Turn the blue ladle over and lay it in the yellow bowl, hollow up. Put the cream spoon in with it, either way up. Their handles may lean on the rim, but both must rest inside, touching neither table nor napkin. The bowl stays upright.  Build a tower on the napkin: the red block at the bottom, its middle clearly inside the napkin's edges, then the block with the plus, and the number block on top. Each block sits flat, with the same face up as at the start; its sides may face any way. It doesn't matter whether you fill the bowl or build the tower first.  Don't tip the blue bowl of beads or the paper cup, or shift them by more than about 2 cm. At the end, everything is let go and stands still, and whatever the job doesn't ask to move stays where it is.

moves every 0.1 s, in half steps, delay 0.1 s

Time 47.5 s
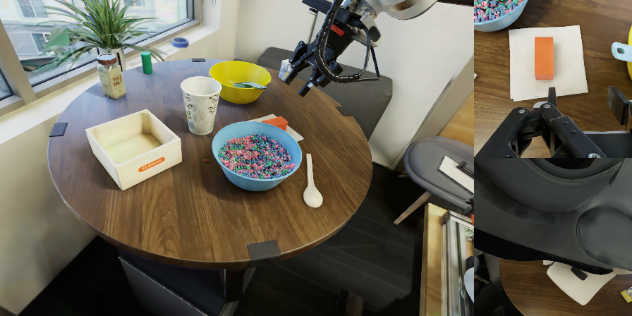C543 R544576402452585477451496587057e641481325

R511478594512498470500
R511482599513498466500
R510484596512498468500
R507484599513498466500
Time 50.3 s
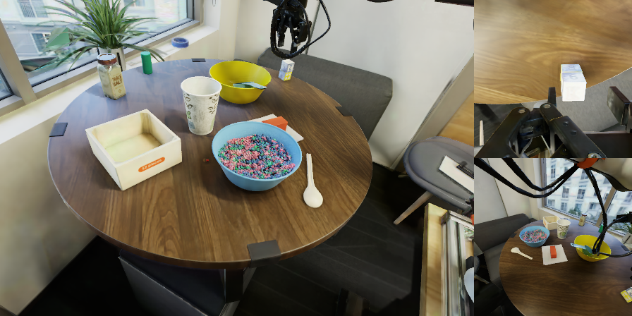C543 R548575458509599507445499583057e614517358

R521498517
R523498518
R518500515
R511502511
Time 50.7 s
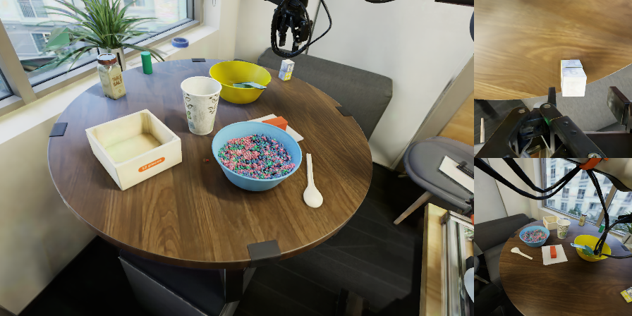C543 R550575460511599507445500584057e614518359

R504502506
hold
R497498497
R497498497
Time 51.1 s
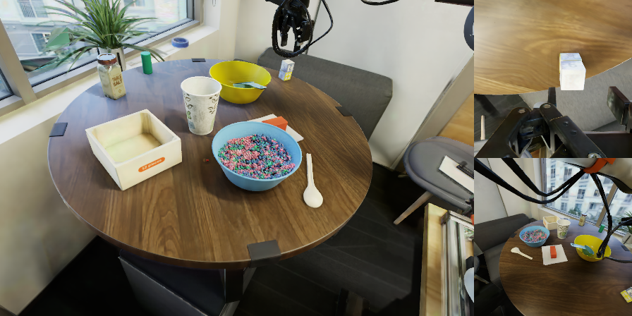C543 R550575461511599507445500583057e614520360

R499498497
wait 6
R503522497
R505542498
R507572498500504500500
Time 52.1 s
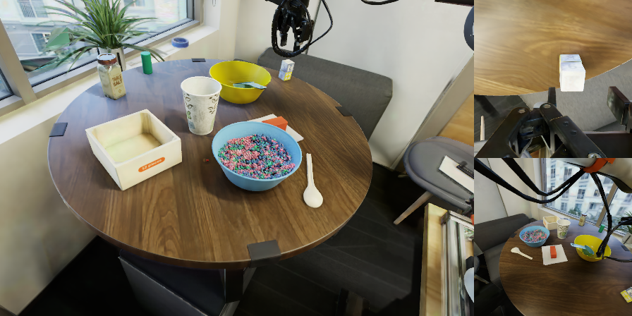C543 R550577460511599507445501583057e614520360

R508590501
R509570499500506500500
R510564497501506503500
R507560498501506503500
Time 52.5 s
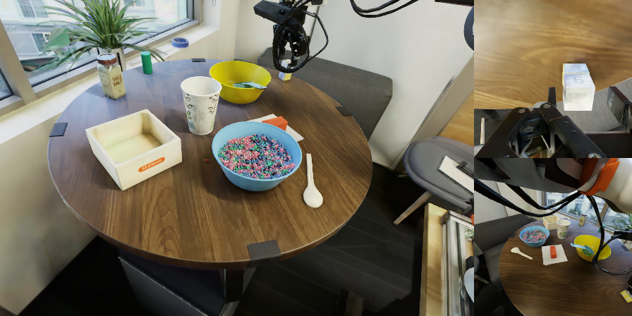C543 R551589461512599505445502583057e615520360

R507554498503506503500
R505548498503506503500
R503532497503506503500
R503516497502506501500
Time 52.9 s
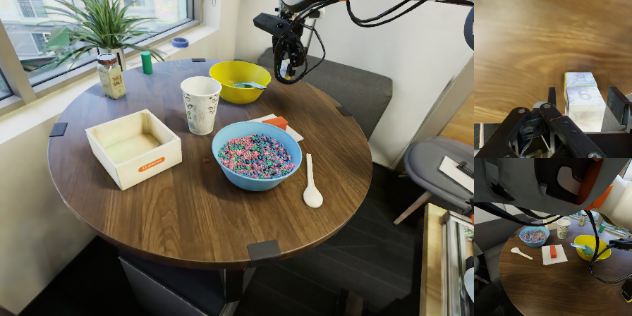C543 R552596461512599505445502584057e615520360

R503504497502506501500
R503500499504506501500
R503500499504506501500
hold
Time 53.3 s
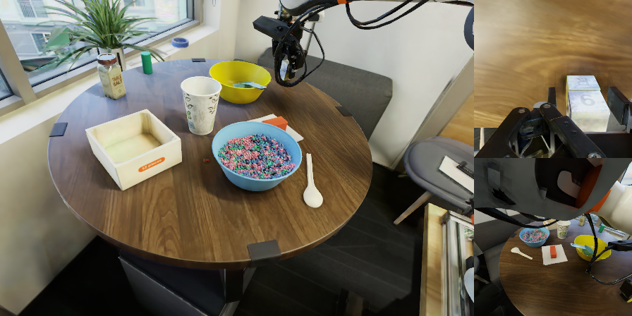C543 R552597461511599506446501584057e615519360

R503500497502504501460
R504498495502502501460
R502496494500500500460
R500496494500500500460
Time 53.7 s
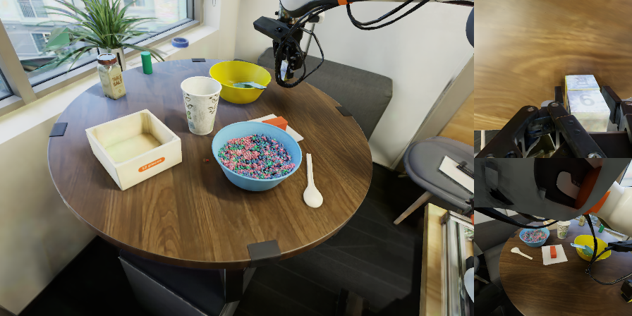C543 R552597461511599506447501585033e615518360

R500498496500500500465
R497500497499500502470
R498500499499500502470
R497500501499500502470
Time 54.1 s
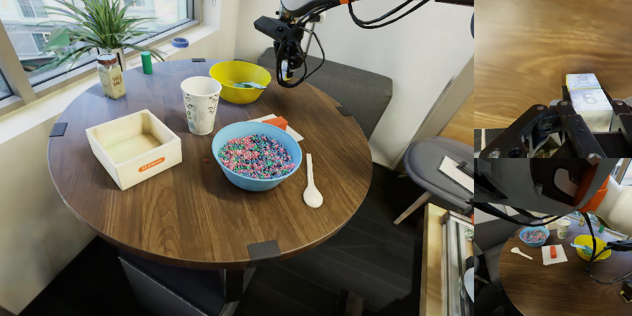C543 R552596460511599506447500585030e615517359

hold
hold
hold
hold
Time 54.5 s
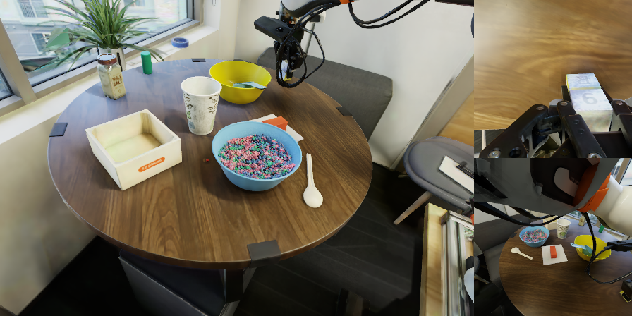C543 R552597460511599506447500585030e615517359

R497474497
R496450494
R490424460
R482408424498502499490
R481416400
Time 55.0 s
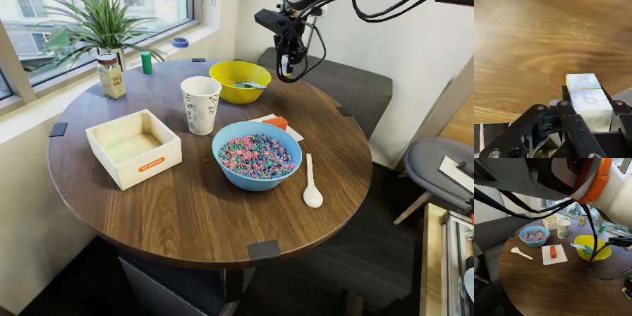C543 R549587457509599508447498585030e616512355

R485432389497502497490
R491448389496502494490
R504470416496504494490
R505476420498504495490
